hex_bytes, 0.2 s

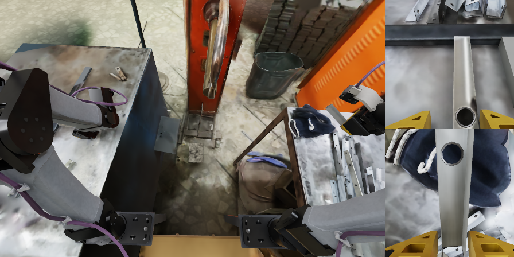R 459 426 228, -14 97 20, 79 -1 61, 19. L -429 527 277, -89 45 9, 11 1 99, 31. Camera 539, -1 89 45, 100 1 0

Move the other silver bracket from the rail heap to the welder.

8B96D384384E85B7DFDFC7F17F778E800800800A85
